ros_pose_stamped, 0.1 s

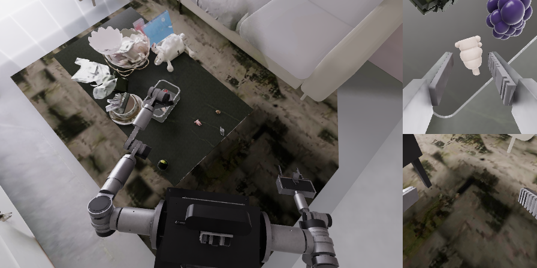R 320 -412 115, 79 -3 -61, -2 -100 2, 92. L 633 338 30, 19 -1 -98, 36 -93 8, 33. Camera 60 49 1223, 34 2 -94, 11 -99 2
right_pose: {position: {x: 0.3199, y: -0.4119, z: 0.1152}, orientation: {x: 0.897, y: -0.006, z: 0.441, w: 0.012}}
right_gripper: {position: 0.0920}
left_pose: {position: {x: 0.6332, y: 0.3380, z: 0.0297}, orientation: {x: 0.977, y: 0.188, z: 0.093, w: 0.021}}
left_gripper: {position: 0.0331}

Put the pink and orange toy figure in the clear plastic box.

right_pose: {position: {x: 0.3201, y: -0.4118, z: 0.1155}, orientation: {x: 0.898, y: -0.007, z: 0.441, w: 0.012}}
left_pose: {position: {x: 0.6360, y: 0.3340, z: 0.0728}, orientation: {x: 0.977, y: 0.188, z: 0.099, w: 0.015}}
left_gripper: {position: 0.0334}
